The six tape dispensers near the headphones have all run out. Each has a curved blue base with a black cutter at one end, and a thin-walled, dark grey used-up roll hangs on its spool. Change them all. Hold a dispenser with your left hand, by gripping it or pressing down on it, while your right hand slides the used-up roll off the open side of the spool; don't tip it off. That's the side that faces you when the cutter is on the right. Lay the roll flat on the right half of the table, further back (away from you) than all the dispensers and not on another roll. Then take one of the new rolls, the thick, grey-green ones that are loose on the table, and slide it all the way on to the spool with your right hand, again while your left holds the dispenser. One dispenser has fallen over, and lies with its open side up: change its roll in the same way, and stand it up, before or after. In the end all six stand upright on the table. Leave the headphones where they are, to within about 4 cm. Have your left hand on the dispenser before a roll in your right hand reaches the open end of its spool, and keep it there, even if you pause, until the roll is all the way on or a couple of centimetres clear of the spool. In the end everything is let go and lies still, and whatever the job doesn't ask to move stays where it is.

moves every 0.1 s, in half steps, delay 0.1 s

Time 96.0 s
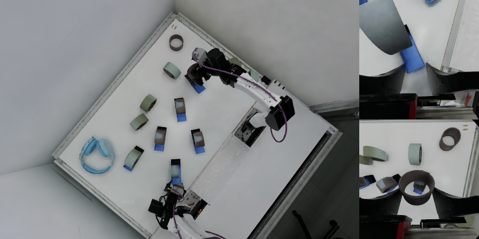C586 R522754331433569528551515585082 L499791184529556578594500465059

R492498604524516514500
R494496585522514511500
R495500586522514511500
R494498587523516512500
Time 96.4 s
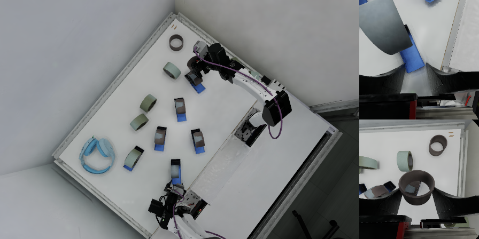C586 R522757343434565537557512582082 L499791184529556578594500465059

R493504603526518513500
R497502585522514511500
R495504586522516511500
R495500589523516512500
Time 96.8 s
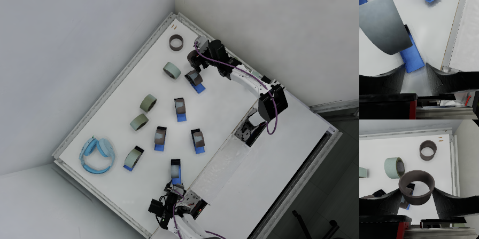C586 R523761353435561545562508578082 L499791184529556578594500465059

R493504603527520514500
R497500585523516512500
R497502585524518514500
R495500586525518515500
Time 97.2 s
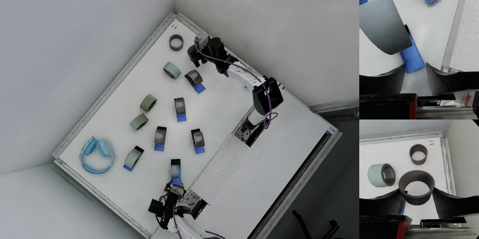C586 R523767363438557554567504574082 L499791184529556578594500465059

R495508599527522517500
R499506581521518514500
R500508580523520515500
R496498578527520517500
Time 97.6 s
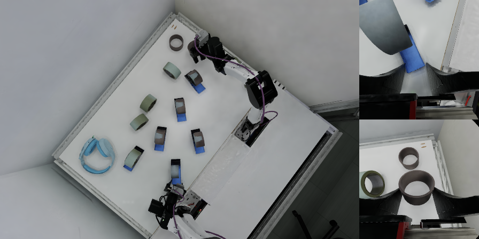C586 R524774372441552561573502569082 L499791184529556578594500465059

R495498579528520519500
R498504574524520517500
R499492560520516515500
R497480551521514516500
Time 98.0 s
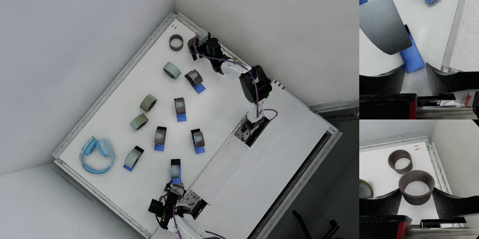C586 R524781380444547568577500563082 L499791184529556578594500465059

R495474545523512515500
R496478542521512516500
R499488534519512513500
R500492528516510513500
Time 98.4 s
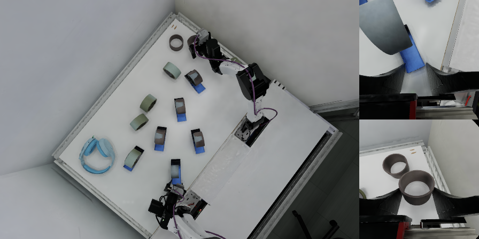C586 R523782383445541573580499560082 L499791184529556578594500465059

R500490526514510511500
R499488527514508511500
R499486527514510511500
R498484523513508510500
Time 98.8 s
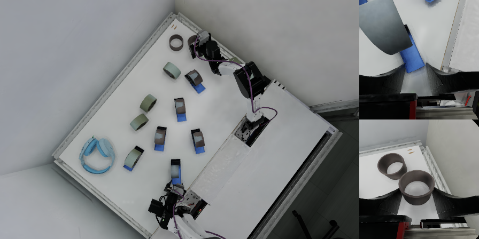C586 R524785385447537576582499558082 L499791184529556578594500465059

R498480520510506510500
R497476518509504508500
R495474517509504508500
R495476517509504508500
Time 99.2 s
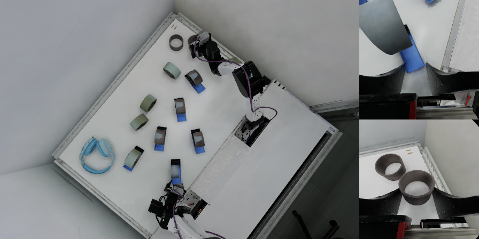C586 R524786386448536577583499556082 L499791184529556578594500465059

R497476515508504507500
R496478514508502507500
R496484511504502505500
R496488508
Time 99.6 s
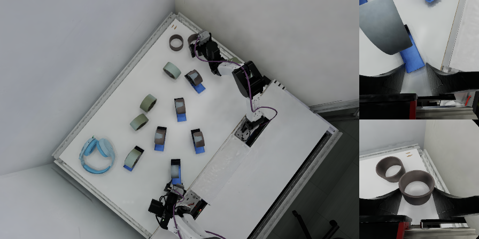C586 R524784387448533579583499556082 L499791184529556578594500465059

R498492507
R498492507
R498494504
R500496503
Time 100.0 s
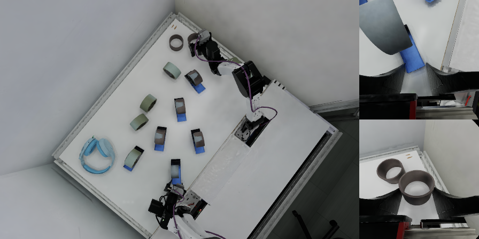C586 R523783387448532579583500555082 L499791184529556578594500465059

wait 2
R503512500
R503522500
R503528500
R503524500
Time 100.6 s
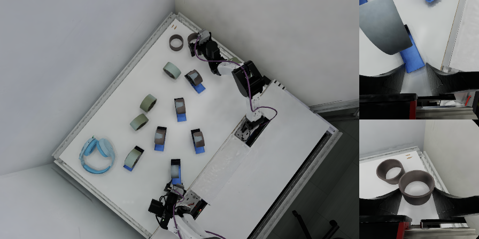C586 R523784388448532579584500555082 L499791184529556578594500465059

R502516499
R502510499
R502512496
R505518493
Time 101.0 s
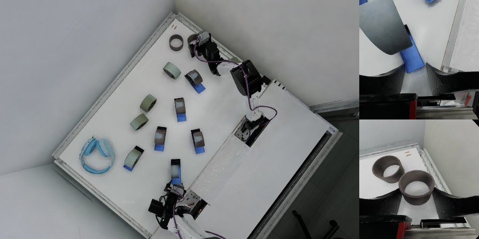C586 R523787388448532579584500555082 L499791184529556578594500465059

R507522492503500500500
R508520491
R507518489
R508516488
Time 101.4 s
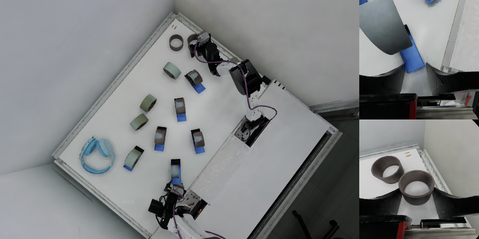C586 R523788388448530580584500555082 L499791184529556578594500465059

R508514488
R508516488
R508516488
R507514489
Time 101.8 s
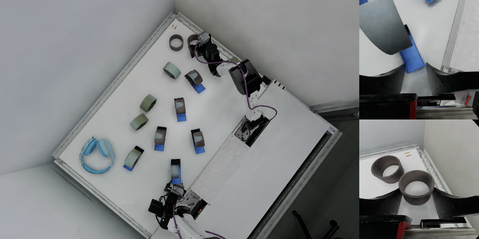C586 R523788388448529580584500555082 L499791184529556578594500465059

R505512493
R505512493
R503512495
R503512495
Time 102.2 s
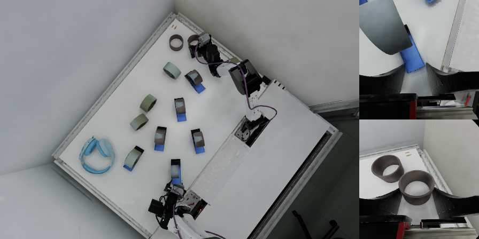C586 R524788387448528580584500555082 L499791184529556578594500465059

R503512495495498497500
R503512495
R502510496
R503512495
R502510496
R502510496
R502510496
R502510496
R503510497
R503510497
R503508497
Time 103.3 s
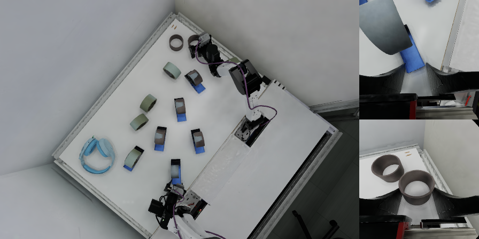C586 R524789387447529580583500555083 L499791184529556578594500465059

R502508496
R500504497
hold
hold
